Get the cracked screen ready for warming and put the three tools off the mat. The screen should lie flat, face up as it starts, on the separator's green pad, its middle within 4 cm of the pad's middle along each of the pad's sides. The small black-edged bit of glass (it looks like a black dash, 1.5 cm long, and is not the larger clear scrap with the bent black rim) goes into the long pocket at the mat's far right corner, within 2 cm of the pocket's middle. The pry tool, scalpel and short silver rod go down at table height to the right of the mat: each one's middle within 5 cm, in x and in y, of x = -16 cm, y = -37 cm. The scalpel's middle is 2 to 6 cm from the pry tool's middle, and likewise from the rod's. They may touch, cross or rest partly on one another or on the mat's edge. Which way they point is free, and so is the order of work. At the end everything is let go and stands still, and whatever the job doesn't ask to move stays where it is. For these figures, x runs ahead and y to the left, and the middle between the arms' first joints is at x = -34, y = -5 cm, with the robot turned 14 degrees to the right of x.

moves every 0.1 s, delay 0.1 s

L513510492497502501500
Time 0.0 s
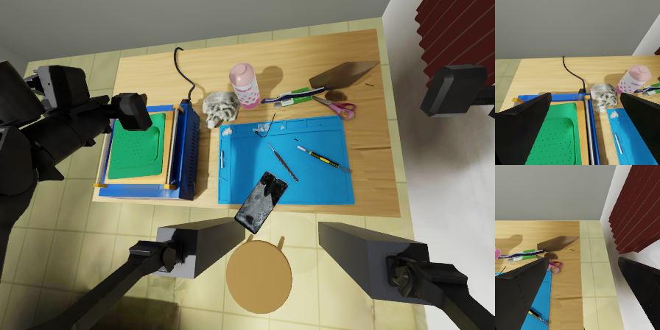C574 R574584301505564577600499494086 L420582306505562578600501493087

L526519483494504502500
L540529474487507504500
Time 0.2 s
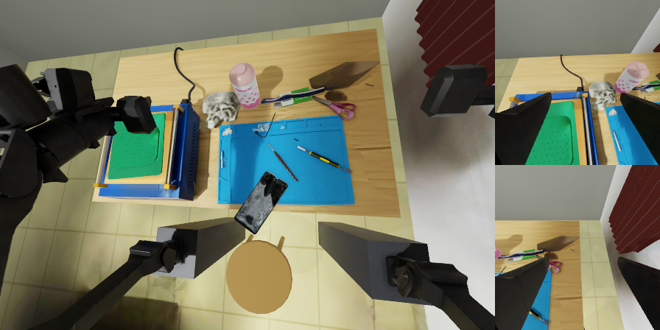C574 R574584301505564577600499494086 L423584304506564576600502491086

L547534469483509506500
L551537466479512507500
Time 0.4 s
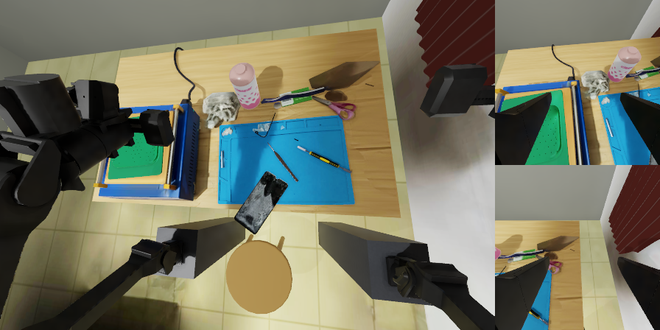C574 R574584301505564577600499494086 L429588300507569572599503487086

L550538465478514508500
L550538465476514508500
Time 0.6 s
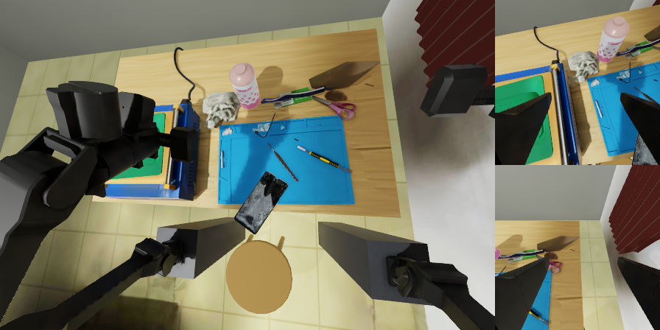C574 R574584301505564577600499495086 L442598292509582557597506475086

L551538465475515508500
L551538466476514508500
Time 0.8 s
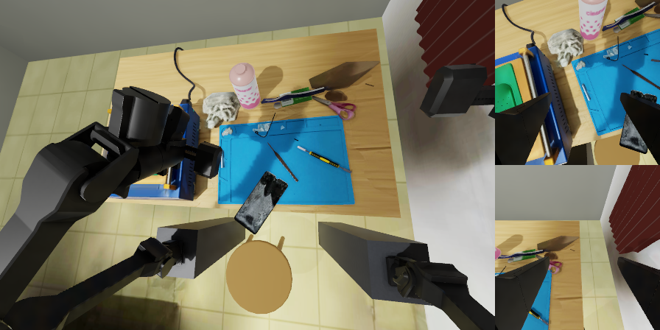C574 R574584301505564577600499495086 L452606285509591542593507465086

L551537466477514508500
L549539467479513507500
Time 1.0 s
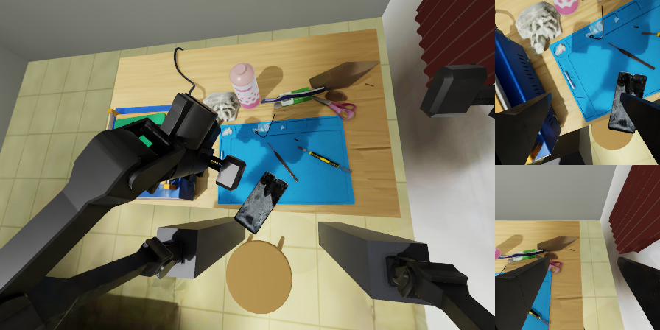C574 R574584301505564577600499495086 L462613278507597525589505454086

L548542468481511506500
L544546471487507504500
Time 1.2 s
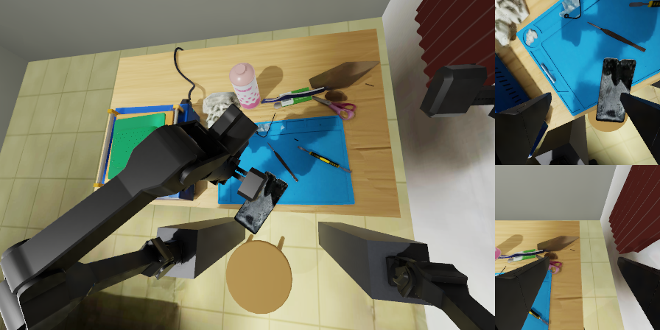C574 R574584301505564577600499495086 L469619273504599513585504448086

L542548473492504502500
L532543480497502501500
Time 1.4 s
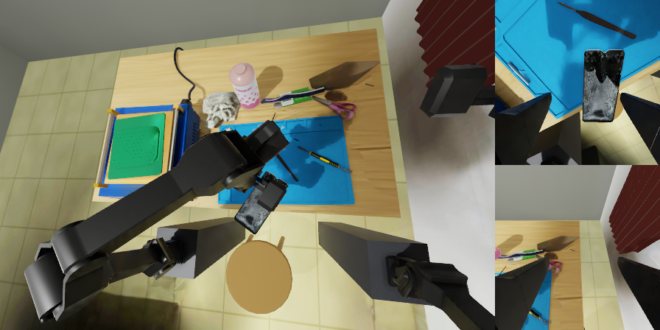C574 R574584301505564577600499495086 L480631265501600502582500442086

L524536485
L511518494
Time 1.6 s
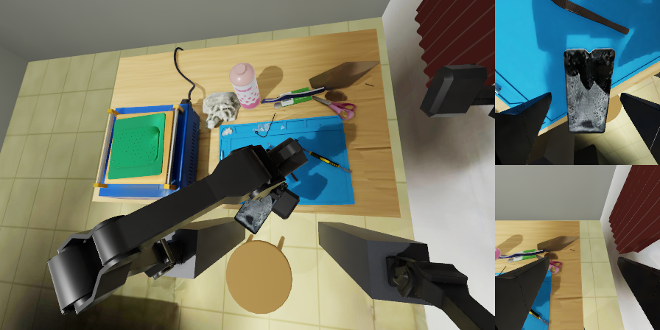C574 R574584301505564577600499495086 L485638262500600500581500441086

L503506498
L500498501
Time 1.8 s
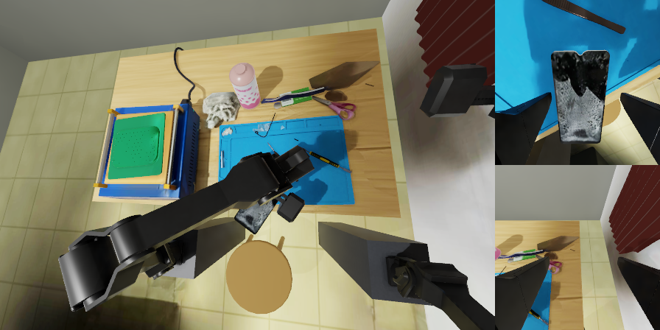C574 R574584301505564577600499495086 L489643260501600500581500441086

hold
hold
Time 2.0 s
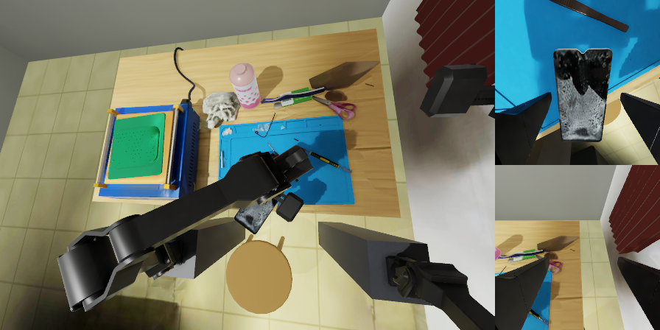C574 R574584301505564577600499495086 L488643260500600500581500441086

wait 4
L497505499
L494510497500499499500
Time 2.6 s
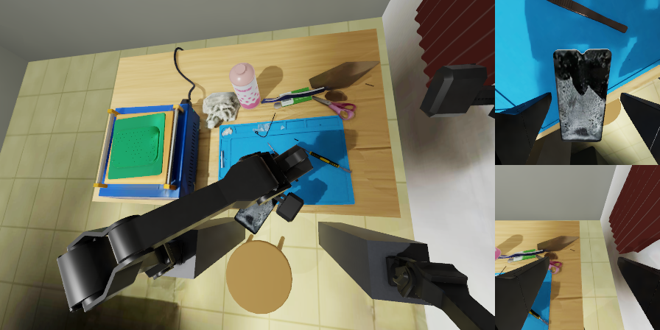C574 R574584301505564577600499495086 L488642260500600500581500441086

L495513498
L498513499
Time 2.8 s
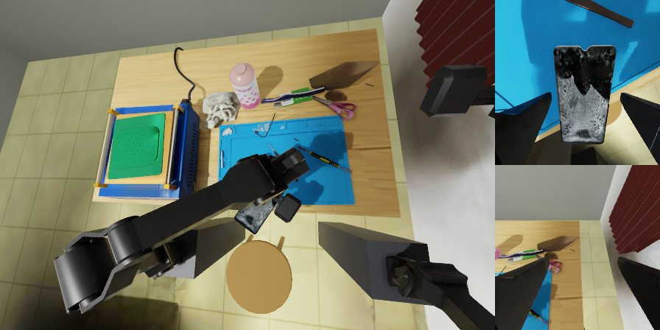C574 R574584301505564577600499495086 L487645260501600500581500442086

L500511500
L500510499
